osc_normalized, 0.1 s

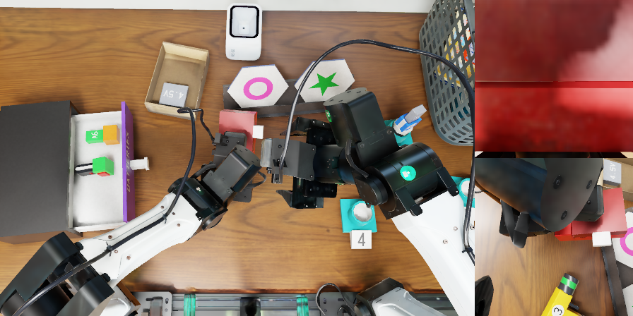R 239 -60 260, 28 53 -80, 96 -7 29, 93. L 277 23 86, 52 -23 -82, -17 -97 16, 37. Camera 26 34 900, 33 -2 -94, 0 -100 2

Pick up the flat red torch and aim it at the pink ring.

[0.023, 0.047, 0.062, -0.054, -0.038, 0.085, -0.91, 0.014, 0.011, 0.022, -0.002, -0.082, -0.078, 1.00]
